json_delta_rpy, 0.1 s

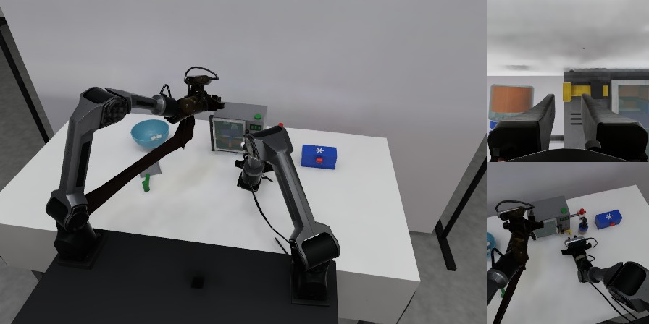R 496 -105 46, 93 0 -37, 0 100 0, 25. L 561 69 244, 91 -23 -34, 23 97 -4, 33. Camera -498 -229 888, 75 13 -65, 18 -98 0

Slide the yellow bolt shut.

{"right": {"position": {"x": 3.5, "y": 0.5, "z": -1.1}}, "left": {"grip": 0.34}}
